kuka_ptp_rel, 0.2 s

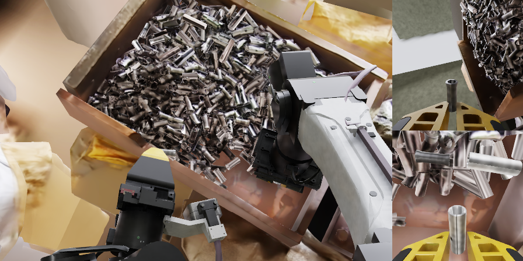R joints 20 113 80 -62 0 25, 321 -106 45, -7 -1 -100, -8 -100 2, 13. L joints -60 71 22 22 -65 75, 265 73 162, 97 13 -18, -20 16 -97, 5. Camera 108 -28 702, 36 10 -93, 27 -96 0

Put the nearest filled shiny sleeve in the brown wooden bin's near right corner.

R: PTP_REL {A1 -1.54, A2 0.30, A3 2.95, A4 -3.39, A5 -1.13, A6 -19.16}
R: GRIP(0.0)
L: GRIP(0.0)
